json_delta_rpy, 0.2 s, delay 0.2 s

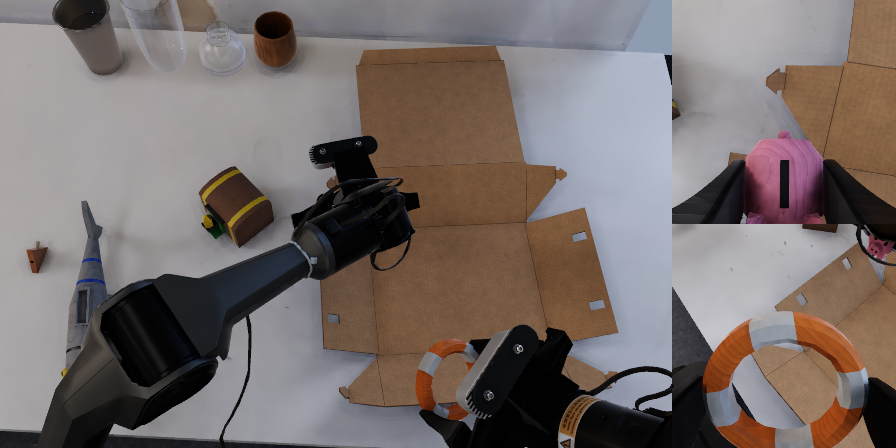R 125 -123 252, 38 54 -75, 81 -58 0, 82. L 389 -4 107, 48 14 -87, 26 -97 -1, 39. Camera -3 3 857, 44 1 -90, 5 -100 2

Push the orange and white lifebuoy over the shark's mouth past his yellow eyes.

{"right": {"grip": 0.69}, "left": {"position": {"x": -7.2, "y": -20.4, "z": -10.6}, "rotation": {"roll": 0.3, "pitch": -0.1, "yaw": -1.4}, "grip": 0.28}}
